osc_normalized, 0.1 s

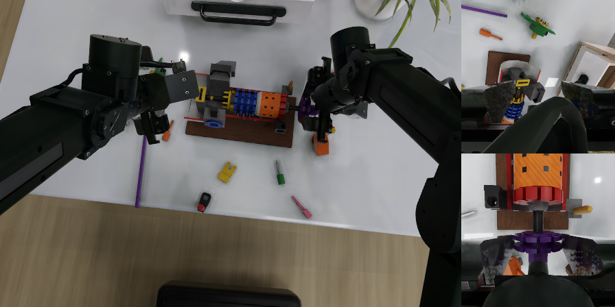R 487 -129 99, 10 28 -95, 99 -6 9, 56. L 461 171 212, 55 -10 -83, 82 25 51, 69. Camera 207 12 773, 24 2 -97, 7 -100 0

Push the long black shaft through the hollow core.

[-0.003, -0.005, 0.000, -0.011, 0.008, -0.001, 0.65, 0.000, 0.000, 0.000, 0.000, 0.000, 0.000, -0.65]
